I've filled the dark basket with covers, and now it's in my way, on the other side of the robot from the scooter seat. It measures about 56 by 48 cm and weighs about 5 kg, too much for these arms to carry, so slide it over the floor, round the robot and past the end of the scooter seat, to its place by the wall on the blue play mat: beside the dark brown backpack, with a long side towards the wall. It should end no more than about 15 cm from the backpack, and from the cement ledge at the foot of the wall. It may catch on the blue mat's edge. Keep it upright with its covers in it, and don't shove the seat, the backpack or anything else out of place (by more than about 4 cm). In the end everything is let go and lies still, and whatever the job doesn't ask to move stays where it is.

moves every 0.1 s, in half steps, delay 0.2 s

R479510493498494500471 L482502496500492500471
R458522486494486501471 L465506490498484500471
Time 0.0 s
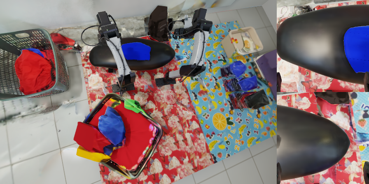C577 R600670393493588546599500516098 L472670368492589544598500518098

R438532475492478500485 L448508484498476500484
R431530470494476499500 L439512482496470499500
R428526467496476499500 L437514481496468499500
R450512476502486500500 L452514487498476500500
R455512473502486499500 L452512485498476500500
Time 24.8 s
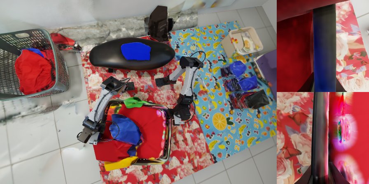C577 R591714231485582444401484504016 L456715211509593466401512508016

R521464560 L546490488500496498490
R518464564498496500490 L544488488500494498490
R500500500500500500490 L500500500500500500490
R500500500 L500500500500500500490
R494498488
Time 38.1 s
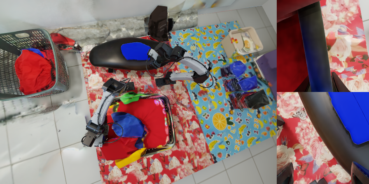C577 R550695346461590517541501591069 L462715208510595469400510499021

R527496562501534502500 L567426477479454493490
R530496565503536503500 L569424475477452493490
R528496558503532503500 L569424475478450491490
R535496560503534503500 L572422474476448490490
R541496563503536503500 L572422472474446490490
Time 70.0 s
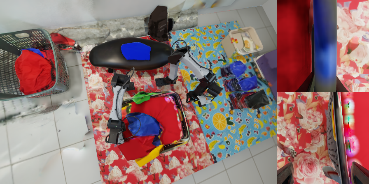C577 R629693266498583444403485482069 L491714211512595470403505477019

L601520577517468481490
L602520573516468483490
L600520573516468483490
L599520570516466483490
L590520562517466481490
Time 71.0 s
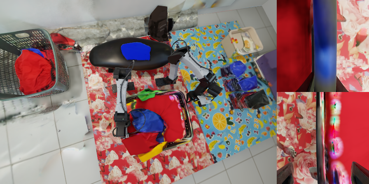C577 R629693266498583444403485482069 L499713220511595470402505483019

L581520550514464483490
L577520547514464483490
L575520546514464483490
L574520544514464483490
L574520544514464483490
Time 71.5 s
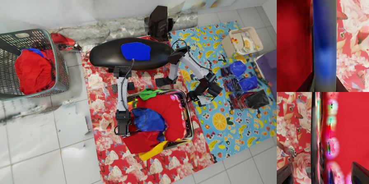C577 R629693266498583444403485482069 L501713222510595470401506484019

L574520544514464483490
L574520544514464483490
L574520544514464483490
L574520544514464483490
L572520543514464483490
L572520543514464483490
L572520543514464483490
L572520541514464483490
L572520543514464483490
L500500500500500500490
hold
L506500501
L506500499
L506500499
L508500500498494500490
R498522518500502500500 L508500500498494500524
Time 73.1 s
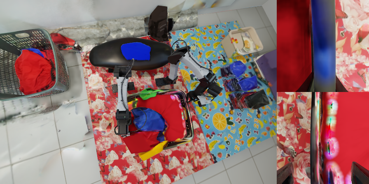C577 R629693266498583444403485482069 L501713223510595470401506486018

R493546537500504500500 L506500499498494500524
R490572545500506500491 L507484504500494498540
R490580541496508499491 L502494519513500497529
R493560521493510496500 L497518530526502496518
R501548502489510493500 L495508548530504497500
R506540491488508491500 L493492558534504496500
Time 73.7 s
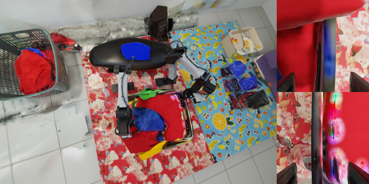C577 R627705274495585448403482481060 L502703218510590457402502481067

R507538489490506491500 L490486559534506496500
R509532490490504491495 L475482547534510494500
R511524488490504491495 L462490538537512490500
R509516490490504491500 L457508533540514489500
R509510490489504493500 L449524523542516485500
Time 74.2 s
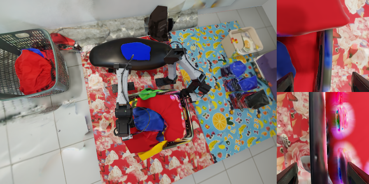C577 R627714275494585448403482483057 L501689218511588454402501480069

R506504491491502494500 L447540516547516482500
R504500493491502496500 L448542513545516482500
R503502495493502496500 L452540513543516481500
R501502496493502496500 L457542519542514479500
R501502496493502496460 L470554522541510481500
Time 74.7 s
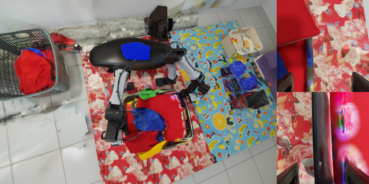C577 R627715274495584446403484484056 L490677215510587453401505488069

R501500496495502497460 L485568527541508483500
R507498497497502495464 L500576529541504483500
R520502501502506484476 L500576527539506484500
R518502500501514480479 L499574522539506484500
R518502502501514480479 L497574522536508486500
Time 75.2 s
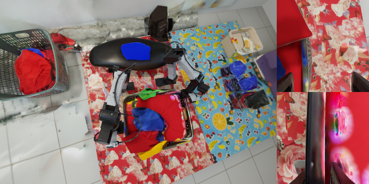C577 R625715273492582443405476479022 L486674215511588454401507491069

R518502502501514480479 L497568520534506487500
R519498498501516480490 L499552520527506490500
R520494494501516480490 L502532517518504492500
R519486490501516480490 L504516511509504496500
R522478485501516478490 L503506507
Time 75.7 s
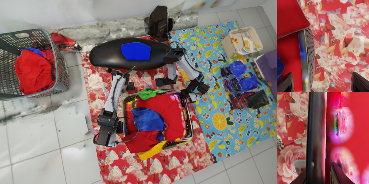C577 R625715273492582443405476479022 L485682216515593465401513493069

R523472481501516478490
R524464475500518475490
R523456471496520474490
R525448465491522475490
R524442458487522474490
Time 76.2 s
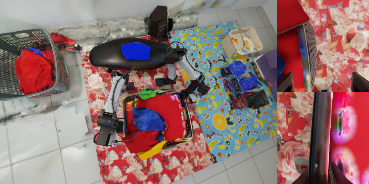C577 R626715274492585448407475474019 L486683218516594468401515496069

R525434453484524474490
R526426449480524473490
R526418442476524472490
R527410436473524473490
R526402432471524473490
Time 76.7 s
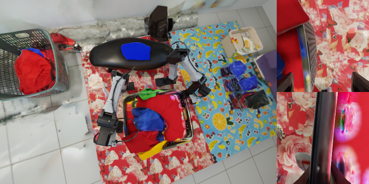C577 R626716274491588454407476472017 L486683218516594468401515496069

R526402434467522474490
R521396435465522475490
R519392435463520475490
R520388433463520475490
R520386431462520477490
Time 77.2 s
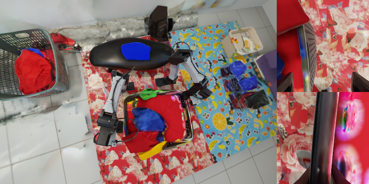C577 R627716272491590458406478473017 L486683218516594468401515496069

R520384431462518477490
R519384435462518477490
R518388439462516479490
R517390442462516479490
R517392442462516479490
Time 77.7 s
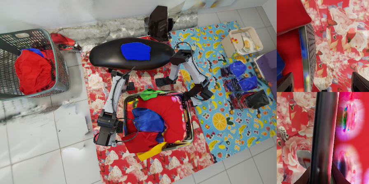C577 R628714270491591459405479475017 L486683218516594468401515496069

R517392442462516479490
R517392444462516479490
R519394445462516479490
R519398447462516479490
R519398447464516479490
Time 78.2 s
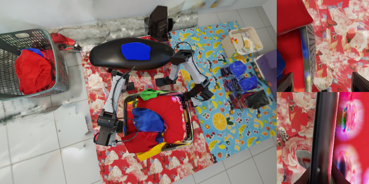C577 R628713270491591458405479475017 L486683218516593468401515496069

R519398447464516479490
R520398447464514479490
R520400447464514479490
R520400449464514479490
R520400447464514479490
R520400447464514479490
R520400447464516479490
R520400449464514479490
R520400449464514479490
R520400449464514479490
R520400449464514479490
R520400449464514479490
R500500500500500500490
hold
R499506504
R497494495494502501490
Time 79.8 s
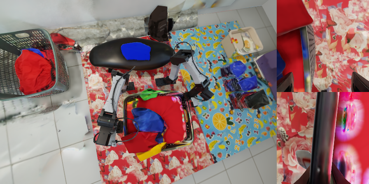C577 R628714270491591460405480475016 L485683218515593468401515496069

R495482485489504502490
R494478480487504501490
R494478480487504501490
R500472475484506500490
R503468470482508498490
R508462465480508497490
R511458460476510497490
R514452456474512496490
R518448451473514494490
R521442443471516493490
R526438440467518492490
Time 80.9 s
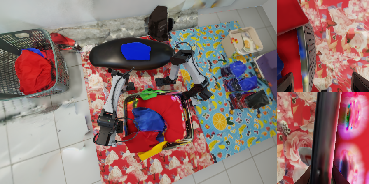C577 R628717273492593463406481473016 L485683218515593468401515496069

R529434437465518490490
R529428435462518487490
R532424432460518485490
R535418428459520484490
R538414425455520481490
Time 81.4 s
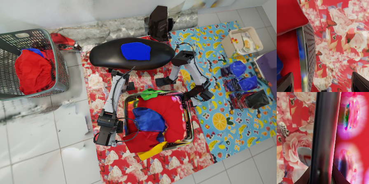C577 R629717271489592463406479474016 L485683218515593468401515496069

R540410423453520481490
R541404421452522478490
R546400418450522478490
R549398415448522476490
R551396415446522475490
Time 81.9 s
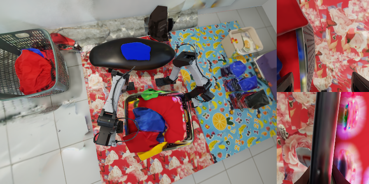C577 R630716269487592462406477476016 L485683218515593468401515496069

R555394414444524475490
R558394411443524472490
R555394414445522471490
R559394415444522468490
R556396419446522469490
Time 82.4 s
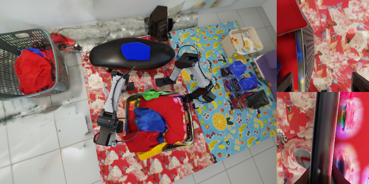C577 R632716267484590460406474479017 L485683218515593468401515496069

R561394414444522468490
R559394415444522468490
R558394419444520466490
R561394416442520466490
R560394417444520466490
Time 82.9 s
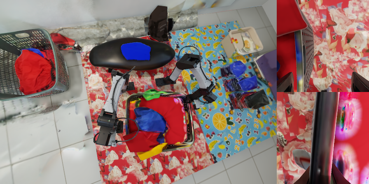C577 R633716266482590459406473480017 L485683218515593468401515496069

R560394417444520466490
R560394419445520465490
R563394416443520464490
R563394416443520464490
R562394418443520464490
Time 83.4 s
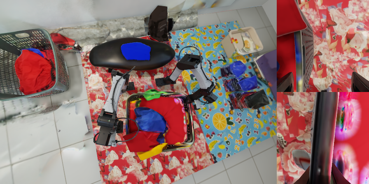C577 R634716265481589459406472481017 L485683218515593468401515496069

R562394418443520464490
R562394420443520464490
R562394420443520464490
R560394419445520465490
R560394419445520463490
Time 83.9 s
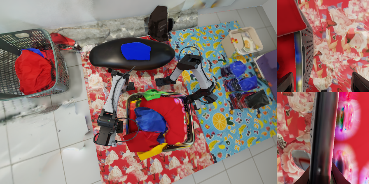C577 R634716265481589458406471481017 L485683218515593468401515496069

R560394419445520463490
R567394417443520464490
R565394416443520464490
R562394418443520462490
R567394417443520462490
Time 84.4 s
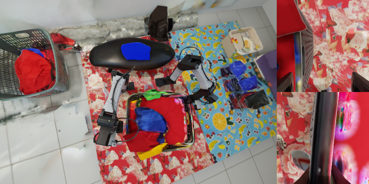C577 R635716264480588458406470482017 L485683218515593468401515496069

R565394416443520462490
R565394416443520462490
R562394420443518462490
R567394417441520462490
R567394417441520462490
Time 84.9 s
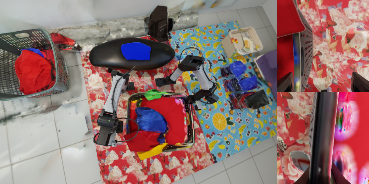C577 R636716263479588457406470483017 L485683218515593468401515496069

R567394417441520462490
R564394418442520460490
R562394420444518460490
R562394420444518460490
R562394420444518460490
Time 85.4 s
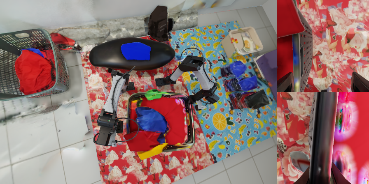C577 R636716263478587457406469484017 L485683218515593468401515496069

R562394420444518460490
R562394420444518460490
R562394420444518460490
R562394420444518460490
R562394420444518460490
R562394420444518460490
R562394420444518460490
R500500500500500500490
hold
R493498503
R493498503
R492490500495502497490
R488482497491502494490
R486474497488504491490
R483466494484504490490
R481458492480506487490
R480450487476508486490
R482444481473510483490
R481438475469512483490
R482432471465514482490
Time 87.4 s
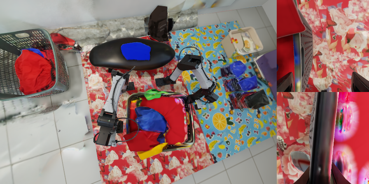C577 R635715265481588456406470482017 L485683218515593468401515496069

R481428465462516479490
R483424459460518478490
R484420455456520477490
R485416451453522475490
R486412447449524474490
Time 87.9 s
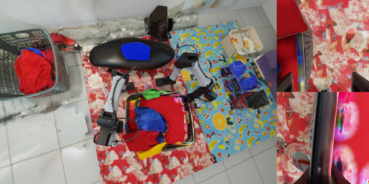C577 R632713267484588456406473481017 L485683218515593468401515496069

R484406443447526473490
R486402437443528470490
R487398433440530468490
R487394431438532467490
R488392429436534465490
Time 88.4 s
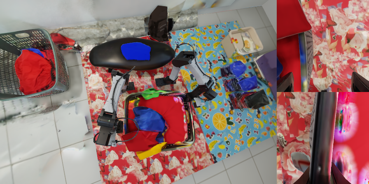C577 R630710268486588454406474479017 L485683218515593468401515496069

R489390425434536464490
R489386425433538462490
R487384423431538459490
R489384422431540459490
R491384422431540459490
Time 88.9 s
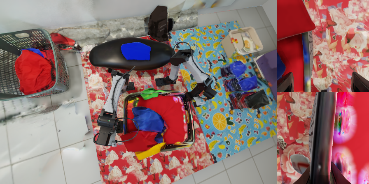C577 R628707268489586451405475479017 L485683218515593468401515496069

R495392423433542460490
R497394423436542458490
R500396422436542458490
R500396422436542458490
R500396422436542458490
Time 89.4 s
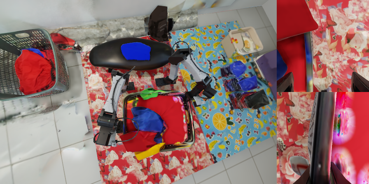C577 R627706267489585448405476479017 L485683218515593468401515496069

R500396422436542458490
R501400424437540461490
R507410426443538462490
R514420429449536463490
R519430435452532466490
R521434437457530465490
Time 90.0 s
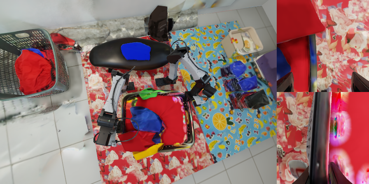C577 R625701266490581443404477484019 L485683218515593468401515496069

R522436441459530466490
R523440446461526466490
R522442450462524469490
R522444452464524469490
R523446454466522470490
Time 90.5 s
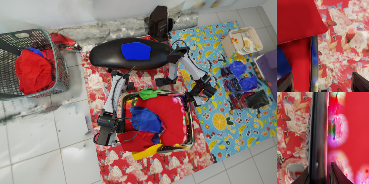C577 R624700264489579439403477488020 L485683218515593468401515496069

R523448454466522470490
R523448454466522470490
R523448454466522470490
R523448454466522470490
R523448454466522470490
R523448456466522470490
R523448456466522470490
R523448456468522470490
R523448456466522470490
R523448456468522470490
R500500500500500500490
hold
R504508501
R508516502
R511526505
R515534506
R519542508
R519550508
R521556507
R518550502
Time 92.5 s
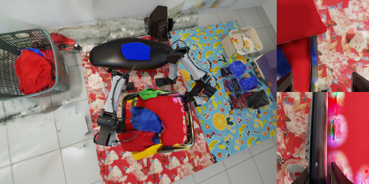C577 R625701264488578438404476488020 L485683218515593468401515496069

R515542499497506495490
R512538494497508493490
R512538494497508493490
R518544494496510491490
R525548491493512488490
R527550490491514486490
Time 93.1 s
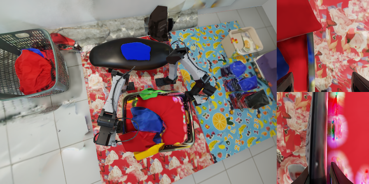C577 R626703266488578438404475486020 L485683218515593468401515496069

R528550486490516483490
R529548482490520481490
R532548479488522479490
R532546477488524479490
R535544475487526476490
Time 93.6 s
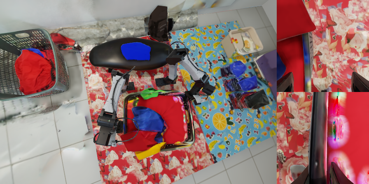C577 R629706267490577437404475485020 L485683218515593468401515496069

R535534473487526476490
R531524474487524487490
R527512471486524489490
R528504469484524490490
R530494468484524490490
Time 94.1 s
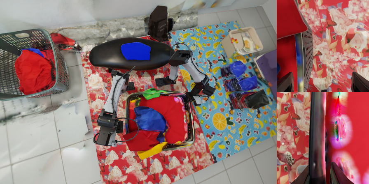C577 R634712266492578438402481489021 L485683218515593468401515496069

R530486466481524492490
R535484465481524492490
R537484465481522492490
R536482467481522494490
R536482467481520494490
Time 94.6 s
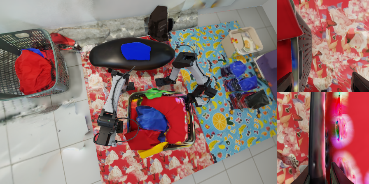C577 R639713264490579439402482493021 L485683218515593468401515496069

R536480467481520495490
R538480468481518495490
R540478468481518495490
R540476470478516497490
R542476471478516497490
